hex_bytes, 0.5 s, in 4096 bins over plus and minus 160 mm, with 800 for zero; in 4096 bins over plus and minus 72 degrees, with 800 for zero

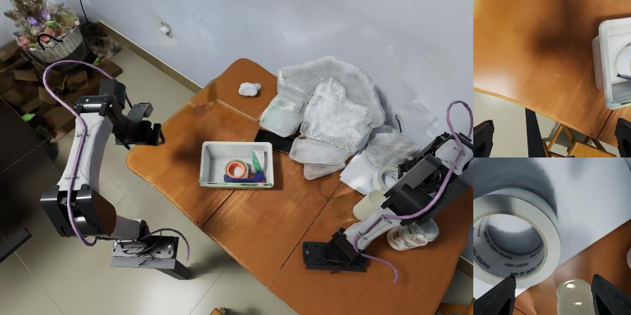R 563 851 359, -1 100 -1, 16 -1 -99, 56. L -276 725 460, 26 93 24, 96 -23 -17, 88. Camera 959, 0 88 48, 100 0 0

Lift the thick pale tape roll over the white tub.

89B7AA93F81E83C7F75F2800800800800800800009
